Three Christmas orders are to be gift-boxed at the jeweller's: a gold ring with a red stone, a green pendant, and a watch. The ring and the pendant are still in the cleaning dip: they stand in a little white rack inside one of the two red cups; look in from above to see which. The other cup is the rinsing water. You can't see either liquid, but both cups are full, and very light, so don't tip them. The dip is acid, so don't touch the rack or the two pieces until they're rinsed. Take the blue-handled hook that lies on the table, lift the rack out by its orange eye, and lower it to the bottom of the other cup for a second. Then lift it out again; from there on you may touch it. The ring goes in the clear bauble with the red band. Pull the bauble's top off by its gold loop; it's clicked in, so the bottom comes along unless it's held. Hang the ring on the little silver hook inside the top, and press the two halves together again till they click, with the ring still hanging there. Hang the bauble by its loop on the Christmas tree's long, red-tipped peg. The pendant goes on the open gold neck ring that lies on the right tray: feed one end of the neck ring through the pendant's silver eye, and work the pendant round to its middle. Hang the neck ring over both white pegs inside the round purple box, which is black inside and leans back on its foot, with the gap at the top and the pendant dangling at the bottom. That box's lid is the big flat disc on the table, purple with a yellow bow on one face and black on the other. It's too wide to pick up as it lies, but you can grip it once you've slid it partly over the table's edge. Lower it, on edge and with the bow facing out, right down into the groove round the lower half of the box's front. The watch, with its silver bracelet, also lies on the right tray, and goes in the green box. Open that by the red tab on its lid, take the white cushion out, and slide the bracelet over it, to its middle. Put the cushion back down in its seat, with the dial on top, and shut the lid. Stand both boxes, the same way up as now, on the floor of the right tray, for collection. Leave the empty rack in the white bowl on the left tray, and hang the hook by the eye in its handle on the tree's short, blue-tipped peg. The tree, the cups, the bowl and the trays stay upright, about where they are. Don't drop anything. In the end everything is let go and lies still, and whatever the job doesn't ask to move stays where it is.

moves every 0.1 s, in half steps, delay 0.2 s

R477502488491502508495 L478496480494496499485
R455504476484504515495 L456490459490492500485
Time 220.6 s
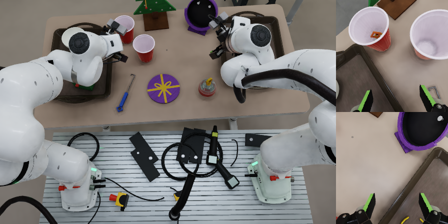C567 R547751437480586547575482564088e601642317 L434753430512588546587513452088e396642304

R442504470481502518500 L446484447488490500487
R446504471481502516495 L451484446488490500481
R444506470478504514495 L450490450488490500484
R437502469480504514500 L451488454490490500485
R437504469482506511494 L451486452490490500476
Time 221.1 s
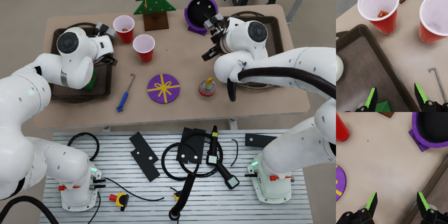C567 R535752430471589536579501562079e603642320 L424750420509592538590509458069e392644292

R439506466481508510494 L453488452487492498484
R435506465481508508500 L451488452487492498486
R458502479489504504500 L468492471492494499495
R460504481490506502494 L470492471494494501492
R452504472488510502494 L463492464490492502491
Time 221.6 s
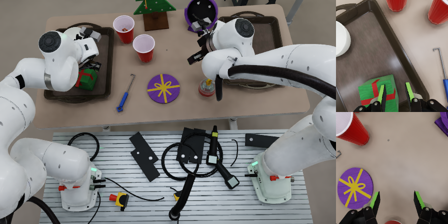C567 R520754422464591523581518556071e601642323 L412748409507595529594504465041e389648278

R430504462486510501500 L446486451488490500494
R458504479490506500500 L466488468494494499500
R462504483493508497494 L470494469494496499500
R453504476491512498494 L463496462490492502500
R430506462491512496500 L446486451488490500500
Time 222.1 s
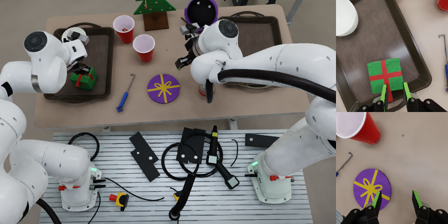C567 R508755415465592517585524547064e596642325 L403746400505597522596501471033e389652268

R458504479493508497500 L466486468494494501500
R465504486497510494494 L490498490
R455502474497516492494 L500504502
R430506462496518491500
R458504479499510494500
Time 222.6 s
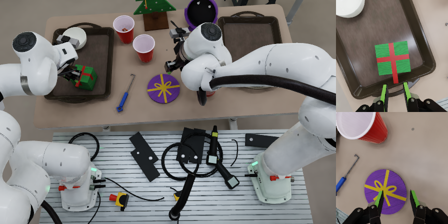C567 R496756409469594515590524537055e592643328 L396744393504599517597500476033e390655262

R465504488501512494494
R455504478502518491494
R430506462504520489500
R458504481503512493500
R463502486505514493495
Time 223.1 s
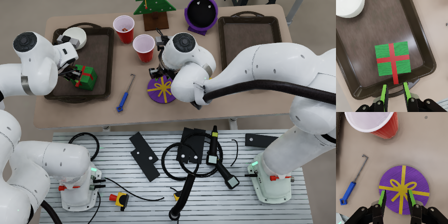C567 R482757401478596518596518524047e586644331 L396744393504598517597500476033e390655263

R453502476506520491495
R435504465508522488500
R438506471510522488500
R443504478514524487500
R446502473512520490500
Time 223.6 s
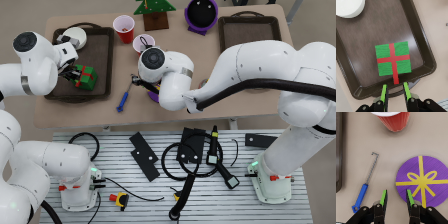C567 R470758394489596525599510508042e577647337 L396744393504598517597500476033e390655263

R444502474515520491500
R445502480519524492500
R453504478515518493500
R453502478515516493500
R461498489515518495500
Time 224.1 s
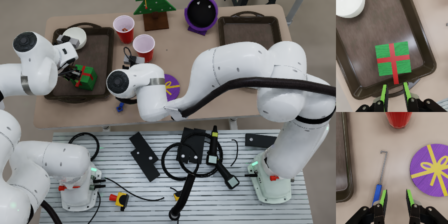C567 R454760385504592539599501488042e563655343 L396744393504598517597500476033e390655263

R456502480517516495500
R471502485509510496500
R482498499510508498500
R481498497508508499500
R477502484509508496500
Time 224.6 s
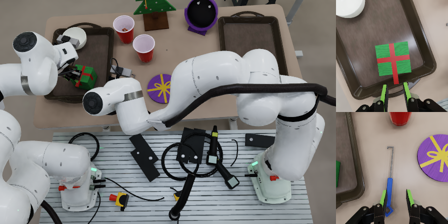C567 R447760383512587548597500476042e552663343 L396744393504598517597500476033e390655263

R480500489508506497500
R485496497508506499500
R487498496506506499500
R486500492506504499500
R485500495506504499500
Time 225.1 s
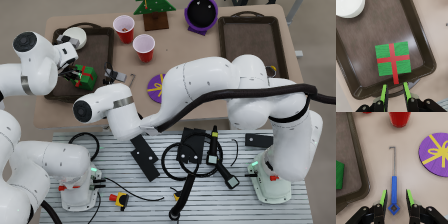C567 R443760380516584552596500471042e546667341 L396744393504598517597500476033e390655263

R489500498
R494498499
hold
hold
hold
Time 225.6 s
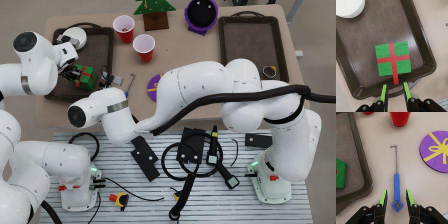C567 R441761379518582554595500469042e543670341 L396744393504598517597500476033e390655263

hold
R506520513 L499522496
R508540523 L499542494500498500500
R506540521 L499538496
R501530516 L498526500500498500500
R504518511 L498516502
R505524515 L498522500
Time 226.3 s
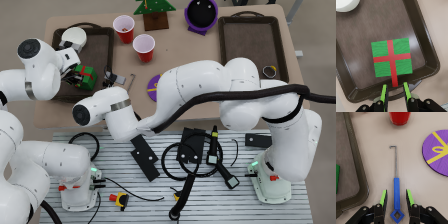C567 R442767383518582554595499469042e543671342 L396750392504598517597500477033e390655264

R502522512 L498516502
R499516508 L496512503
R501512506 L497514505
R501514508 L497516505
R501514508 L499514506
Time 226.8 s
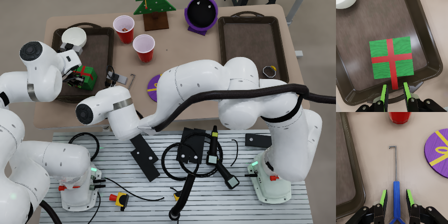C567 R443771385518582554595499469042e542672343 L396754392504599517597500477033e390654265

R501512508 L499512504
R501514508 L499516504
R501512506 L499512504
R498506502 L499504504
hold
